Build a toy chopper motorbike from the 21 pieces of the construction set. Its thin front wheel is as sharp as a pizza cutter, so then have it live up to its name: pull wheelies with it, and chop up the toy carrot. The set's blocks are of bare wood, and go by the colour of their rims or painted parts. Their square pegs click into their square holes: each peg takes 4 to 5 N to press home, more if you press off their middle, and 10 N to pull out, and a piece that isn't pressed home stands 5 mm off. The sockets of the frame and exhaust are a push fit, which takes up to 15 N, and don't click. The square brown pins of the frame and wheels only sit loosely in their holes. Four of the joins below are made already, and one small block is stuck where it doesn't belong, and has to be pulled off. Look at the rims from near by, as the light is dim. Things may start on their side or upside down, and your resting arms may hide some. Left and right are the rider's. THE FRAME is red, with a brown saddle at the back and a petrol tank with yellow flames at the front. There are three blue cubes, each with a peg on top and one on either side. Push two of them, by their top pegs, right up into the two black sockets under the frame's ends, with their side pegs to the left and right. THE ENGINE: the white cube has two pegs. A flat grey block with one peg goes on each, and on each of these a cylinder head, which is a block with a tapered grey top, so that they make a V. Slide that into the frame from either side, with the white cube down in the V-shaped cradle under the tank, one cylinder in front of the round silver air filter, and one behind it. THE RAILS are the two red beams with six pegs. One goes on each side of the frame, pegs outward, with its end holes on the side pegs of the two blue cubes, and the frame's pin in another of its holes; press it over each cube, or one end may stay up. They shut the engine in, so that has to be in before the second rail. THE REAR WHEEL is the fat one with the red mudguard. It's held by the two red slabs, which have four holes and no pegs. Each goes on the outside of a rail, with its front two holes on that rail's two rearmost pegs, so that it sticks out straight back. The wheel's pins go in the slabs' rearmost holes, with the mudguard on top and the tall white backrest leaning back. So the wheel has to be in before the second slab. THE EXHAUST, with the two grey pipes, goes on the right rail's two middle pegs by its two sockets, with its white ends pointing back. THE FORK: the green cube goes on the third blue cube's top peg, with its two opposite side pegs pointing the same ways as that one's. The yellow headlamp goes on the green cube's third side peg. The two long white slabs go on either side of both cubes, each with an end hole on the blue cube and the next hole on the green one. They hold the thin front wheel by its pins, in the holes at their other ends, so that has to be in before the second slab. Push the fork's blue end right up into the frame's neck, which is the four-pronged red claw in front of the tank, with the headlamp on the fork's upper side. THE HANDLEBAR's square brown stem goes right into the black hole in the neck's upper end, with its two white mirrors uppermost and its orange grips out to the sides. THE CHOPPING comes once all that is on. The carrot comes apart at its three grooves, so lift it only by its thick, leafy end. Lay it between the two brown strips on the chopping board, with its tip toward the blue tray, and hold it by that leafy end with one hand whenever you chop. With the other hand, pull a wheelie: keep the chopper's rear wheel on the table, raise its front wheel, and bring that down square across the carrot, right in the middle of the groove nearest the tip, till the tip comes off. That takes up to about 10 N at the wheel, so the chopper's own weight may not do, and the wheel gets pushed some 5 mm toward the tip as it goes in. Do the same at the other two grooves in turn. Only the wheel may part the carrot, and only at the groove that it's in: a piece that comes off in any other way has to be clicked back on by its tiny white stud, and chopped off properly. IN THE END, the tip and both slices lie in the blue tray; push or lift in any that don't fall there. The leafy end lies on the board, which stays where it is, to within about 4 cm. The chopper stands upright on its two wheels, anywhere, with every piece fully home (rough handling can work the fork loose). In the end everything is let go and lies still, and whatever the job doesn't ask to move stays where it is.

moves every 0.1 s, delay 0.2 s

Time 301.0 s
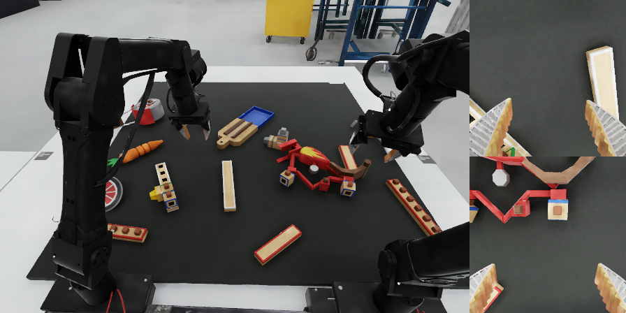C541 R579595356499596526596508473070 L476614404513599509596490472053

R512499498498501493500 L527525550515527502500
R509499499498500494500 L521520540513521502500
R508498499498500495500 L512512528509513501500
R508498499499500496500 L508507521507508500500
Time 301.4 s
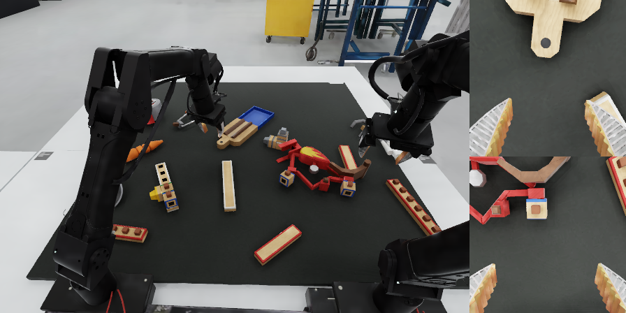C541 R582596355504597525596504472070 L484622417515597517585496447053

R507498500499500496500 L506505516505505500500
R507498500499501496500 L505506513504504500500
R507498500499501496500 L504506512504503500500
R507498500499501496500 L505507512503503500500
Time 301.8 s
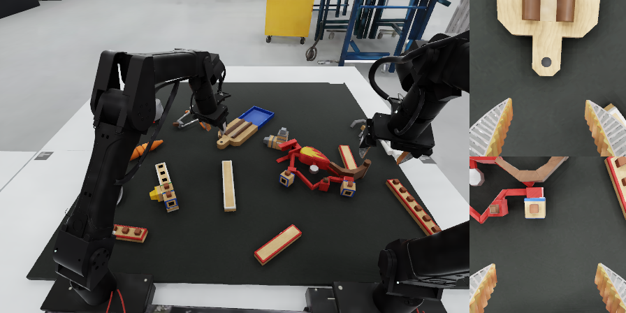C541 R582596355504597524596503472070 L485622419515597519582498443053

R507498500499501496500 L504507512503502499500
R507498500499501496500 L504507511503502499500
R507498500499501496500 L504507511503502499500
R506498501499500496500 L504508510502502500500
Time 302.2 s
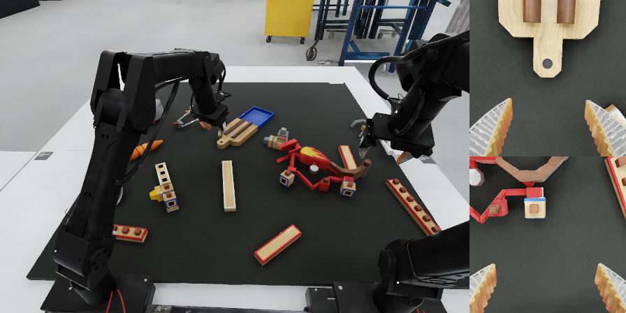C541 R582596355504597524596503472070 L485621420515597520582499442053

R505498501 L504508509
R503499501 L504508509
L504508509
L504508509
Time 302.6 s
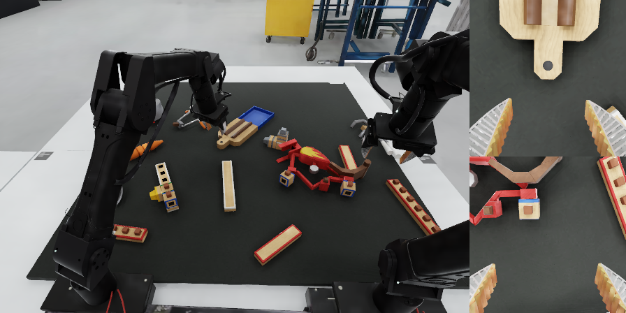C541 R583595355507597524596500472070 L485621420516597521582499442053

L504508509
L503507507
L502504506
L502500505
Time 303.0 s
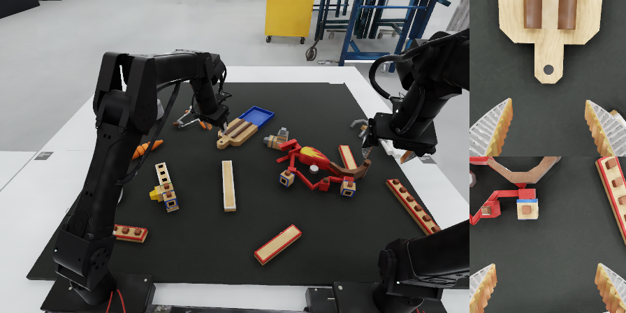C541 R583595355507597523596499472070 L486623421515597520581499441053

L501498504
L501499503
L501500503
L501500503
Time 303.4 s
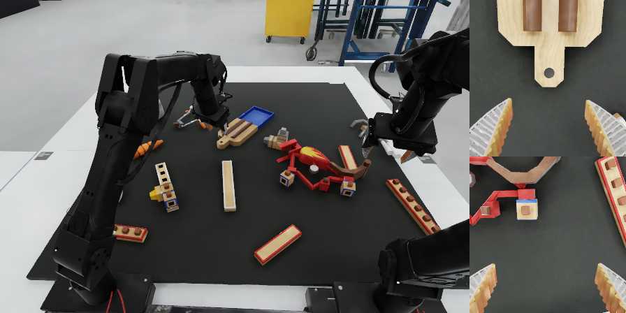C541 R584595355508597523596499472070 L486623422516597521581500441053

L501500503
L501500503
L501500503
L501503503
L502506504
L503514505
L504522506
L505528506501501499500
L505530505
L503524502
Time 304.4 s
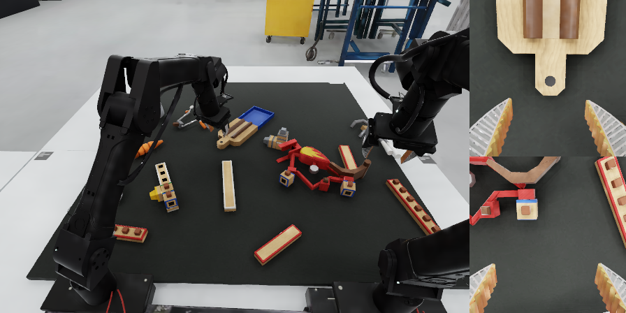C541 R584595355508597523596499472070 L487627424516596522580500441053

L503522502
L502520501
L502520501
L501520499
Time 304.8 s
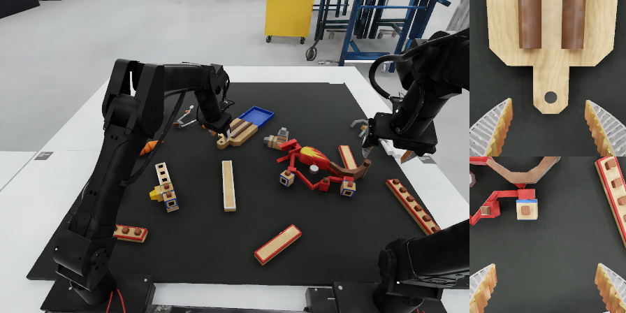C541 R584595355508597523596499472070 L488632425517596524580501440053

L501520498
L501518498
L501517498
L500517497
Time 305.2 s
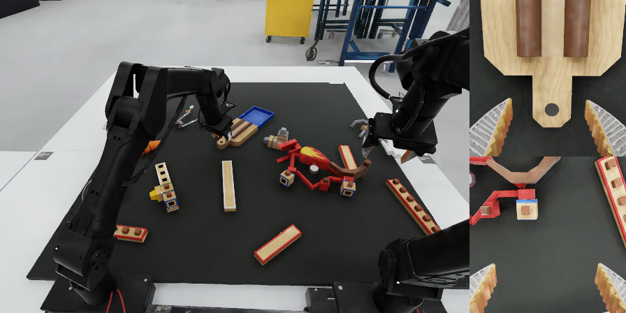C541 R584595355508597523596499472070 L489635426517596524580501440053

L500516497
L500513497
L499512496
L499511496
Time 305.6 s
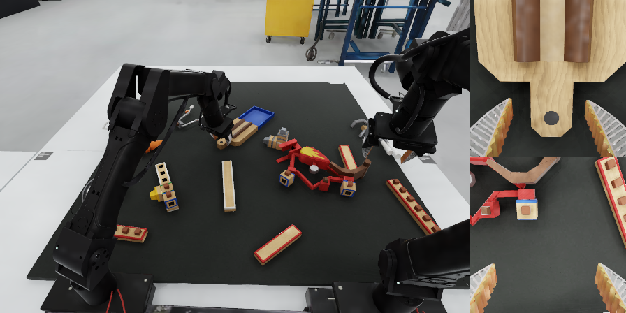C541 R584595355508597523596499472070 L489637426517596524580501440053

L499510496
L499510495
L499510495
L499510495
L498510495
L498510495
L499509496
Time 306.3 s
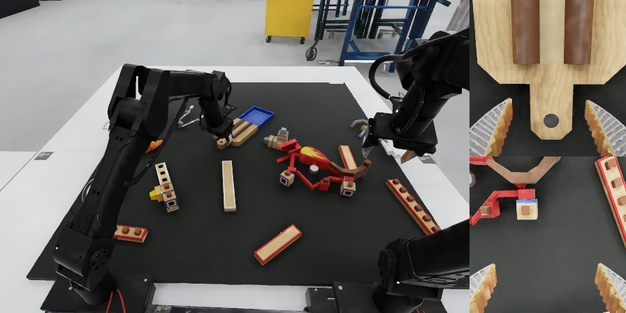C541 R584595355508597523596499472070 L489637426517596524580501440053

L499508497
L499508497
L499507497
L499507497
L499507497
L499507497
L499507497
L499506497
L499505497
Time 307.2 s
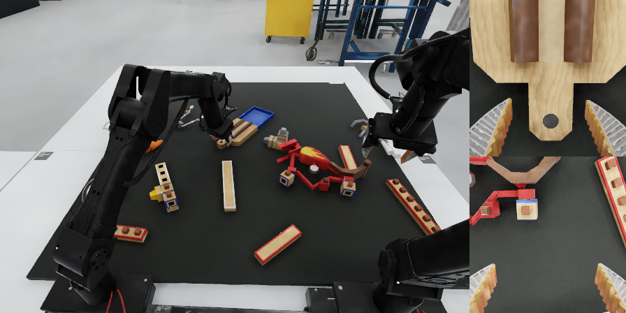C541 R584595355508597523596499472070 L489638426517596523580500440053

L500502499
hold
hold
hold
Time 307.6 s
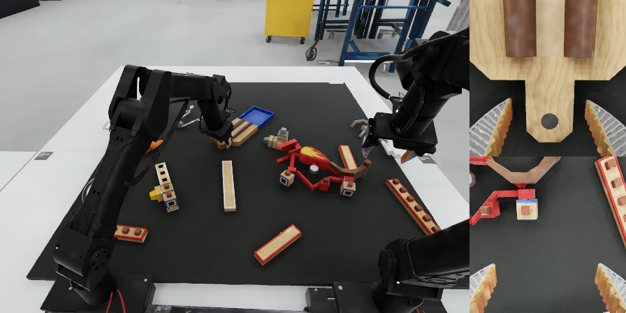C541 R584595355508597523596499472070 L489640425516596522580500440053

L500499500499500500460
L500499500500500500460
L500499500500500500468
L500499500500500500472
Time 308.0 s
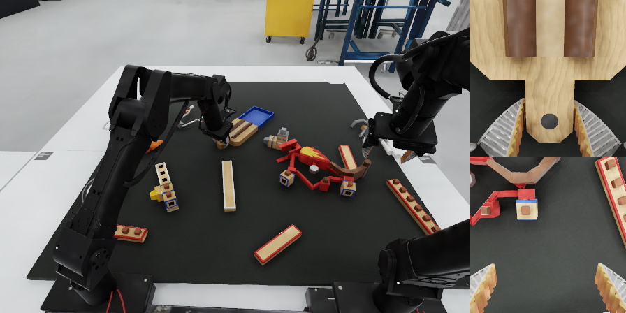C541 R584595355508597523596499472070 L489640425516596522580500440030

L500498500500500500472
L500498500500500500471
L498498500500501500490
L495498500500503500490
L489498499500506500490
L481498498500509501490
L476498495500514501490
L468498494500515501490
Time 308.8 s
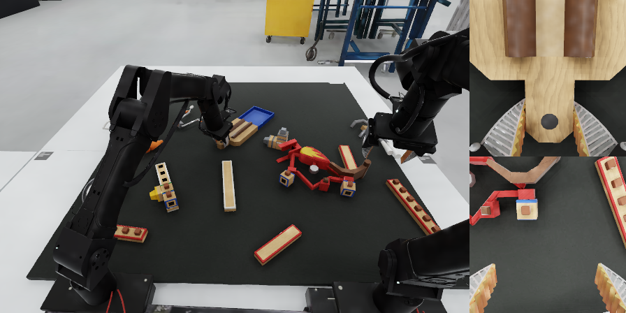C541 R584595355508597523596499472070 L489640425517596522579500439030

L462498494499515502490
L456498493498514503490
L452498492497513504490
L452498491497511504490
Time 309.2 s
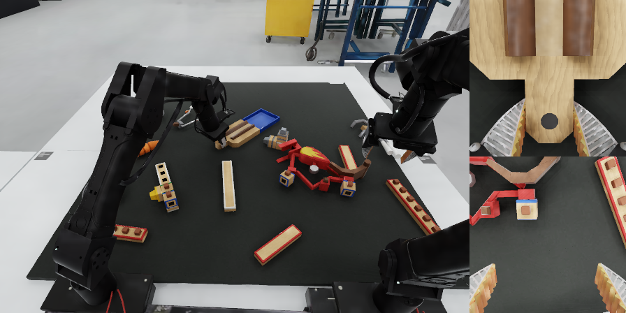C541 R584595355508597523596499472070 L486640425524595522568500426030

L455498491497509505490
L457498491497506505490
L460498491496505506490
L461498490496504506490
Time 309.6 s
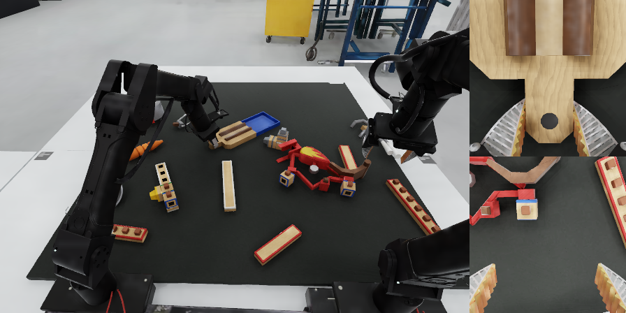C541 R584595355508597523596499472070 L480640425527594520559500419030

L461498490496504506490
L462498490496503507490
L461499489496502507490
L460499489496502507490
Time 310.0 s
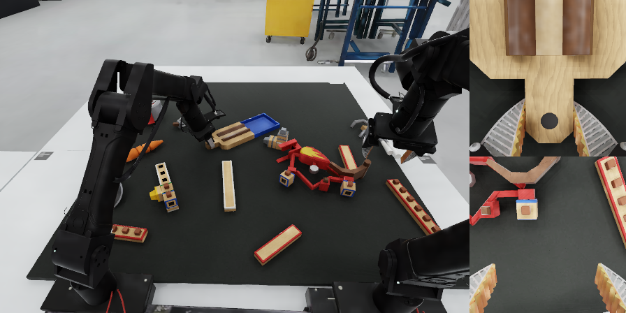C541 R584595355508597523596499472070 L478640425529594519554500416030

L462498489496501507490
L465498489496500508490
L467498490496499508490
L467498490496499508490
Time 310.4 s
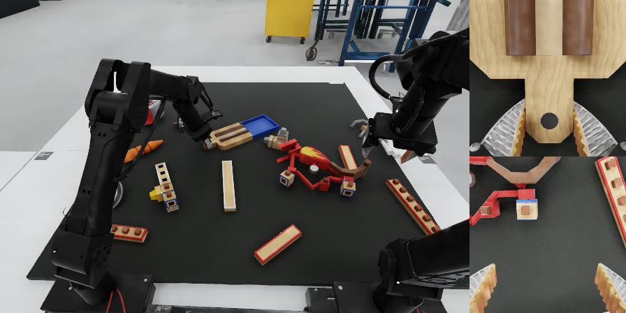C541 R584595355508597523596499472070 L476640425530594518551500414030

L467498490496499508490
L467498490496499508490
L467498490496499508490
L468499490496499508490
L467498490496499508490
L467498490496499508490
L467498490496499508490
L468498490496499508490
L468498490496499508490
L467498490496499508490
L462498488496499508490
L456497486496499508490
L453497485496499508490
L453497486496498508490
